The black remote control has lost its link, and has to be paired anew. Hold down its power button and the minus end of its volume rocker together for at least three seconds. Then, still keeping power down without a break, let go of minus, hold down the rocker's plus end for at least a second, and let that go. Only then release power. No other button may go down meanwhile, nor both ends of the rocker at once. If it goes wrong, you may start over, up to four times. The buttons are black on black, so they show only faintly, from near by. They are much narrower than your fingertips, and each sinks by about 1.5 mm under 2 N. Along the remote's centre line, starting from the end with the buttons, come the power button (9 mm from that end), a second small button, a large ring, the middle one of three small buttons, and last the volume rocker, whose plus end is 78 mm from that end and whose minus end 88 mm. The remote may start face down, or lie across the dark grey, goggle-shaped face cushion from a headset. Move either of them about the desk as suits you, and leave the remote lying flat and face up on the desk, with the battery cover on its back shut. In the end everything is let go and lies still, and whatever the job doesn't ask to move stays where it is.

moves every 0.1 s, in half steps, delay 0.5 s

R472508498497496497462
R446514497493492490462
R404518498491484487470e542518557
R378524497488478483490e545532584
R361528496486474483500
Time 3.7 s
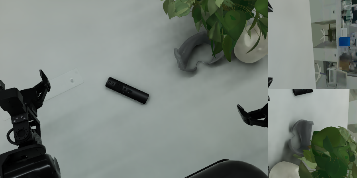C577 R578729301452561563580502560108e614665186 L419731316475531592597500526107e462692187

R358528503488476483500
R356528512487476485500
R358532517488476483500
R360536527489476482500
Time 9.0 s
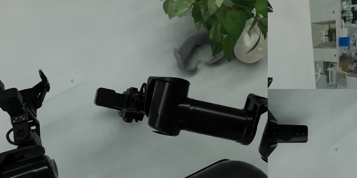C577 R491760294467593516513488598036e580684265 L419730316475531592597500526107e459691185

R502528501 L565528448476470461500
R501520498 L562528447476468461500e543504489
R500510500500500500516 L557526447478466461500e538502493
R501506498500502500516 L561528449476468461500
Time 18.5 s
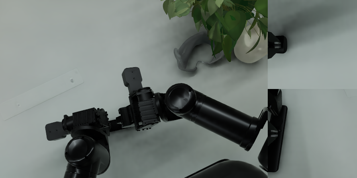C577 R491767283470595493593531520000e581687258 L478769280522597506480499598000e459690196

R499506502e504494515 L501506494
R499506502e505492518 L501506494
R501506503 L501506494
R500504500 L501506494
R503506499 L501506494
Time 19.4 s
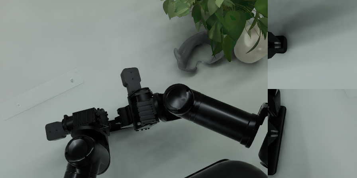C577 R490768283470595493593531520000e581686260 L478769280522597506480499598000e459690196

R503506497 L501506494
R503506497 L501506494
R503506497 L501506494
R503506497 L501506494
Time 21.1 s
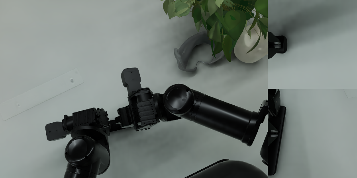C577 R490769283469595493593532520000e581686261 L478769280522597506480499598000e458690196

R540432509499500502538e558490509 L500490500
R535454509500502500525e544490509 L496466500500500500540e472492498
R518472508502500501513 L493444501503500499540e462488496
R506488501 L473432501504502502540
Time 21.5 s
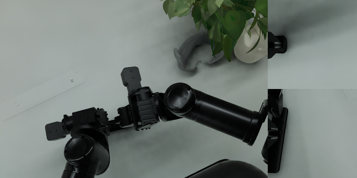C577 R491764283470595493593530520019e583686262 L478769280522597505479499598000e455689197

R504496502 L461430498503502499537
L465450499503500499526
L479470503502498501514
L495486502e478490505
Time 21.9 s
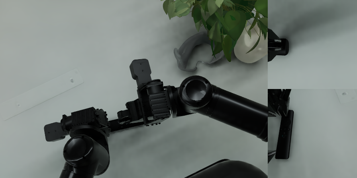C577 R497754285470595493593531519064e591684263 L477765279522597504479501598018e452688196

L498492504e480490506
L498494505
L503496503
L501498503
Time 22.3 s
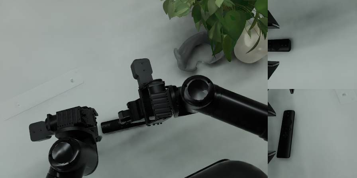C577 R498753285470595493593531520065e592684263 L471754278522597504479500598063e445686194

L501498503
hold
hold
hold
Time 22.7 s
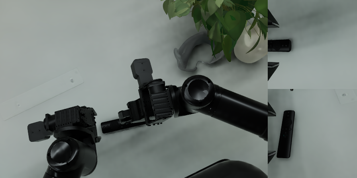C577 R498753285470595493593531520065e592684263 L471753278522598504479501598065e443685195

hold
hold
hold
hold
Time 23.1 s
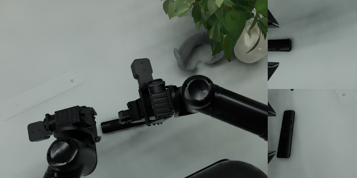C577 R498753285470595493593531520065e592684263 L471753278522598504479500598065e443685195

hold
hold
hold
hold
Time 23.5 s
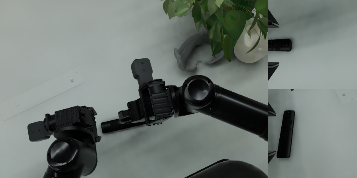C577 R498753285470595493593531520065e592684263 L471753278522597505479500598065e443685195

hold
hold
hold
hold
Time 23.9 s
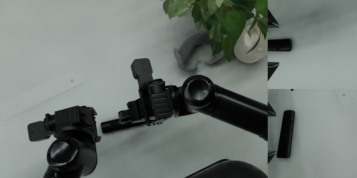C577 R498753285470595493593531520065e592684263 L471753278522597505479500598065e443685195

done
